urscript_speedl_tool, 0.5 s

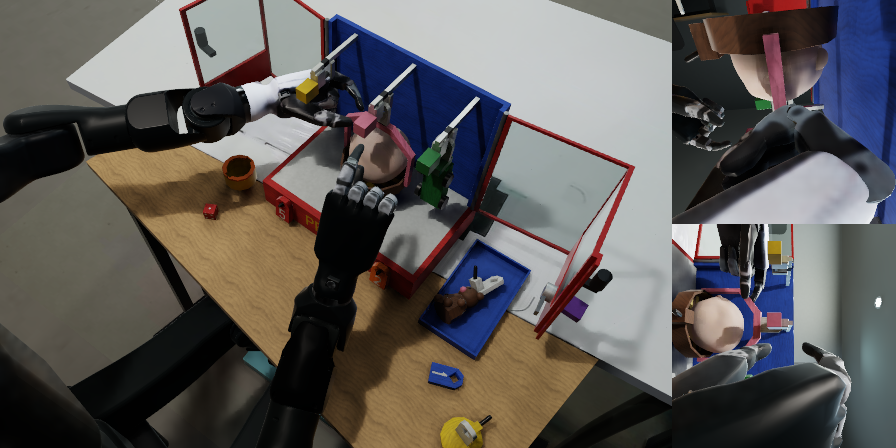R 30 566 459, 16 -2 99, -1 -100 -2, 32, tips -22 105 164, -24 157 181, -27 98 112, -47 103 114, -63 103 107. L 27 625 598, 77 -19 -62, 60 -12 79, 22, tips 48 112 157, 49 158 162, 42 111 102, 62 113 95, 78 117 89. Camera 821, 0 84 54, 100 0 0

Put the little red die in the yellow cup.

speedl(in_tool([0.000, 0.000, 0.000, 0.00, 0.00, 0.00]), a=5) # right
rq_move(119) # right
set_thumb([0.000, 0.000, 0.000]) # right
set_index([0.000, 0.000, 0.000]) # right
set_middle([0.000, 0.000, 0.000]) # right
set_ring([0.000, 0.000, 0.000]) # right
set_little([0.000, 0.000, 0.000]) # right
speedl(in_tool([-0.007, -0.002, -0.050, 0.02, -0.01, 0.01]), a=5) # left
rq_move(102) # left
set_thumb([0.000, -0.011, 0.002]) # left
set_index([0.001, 0.017, 0.002]) # left
set_middle([0.000, 0.000, 0.000]) # left
set_ring([0.000, 0.000, 0.000]) # left
set_little([0.000, 0.000, 0.000]) # left
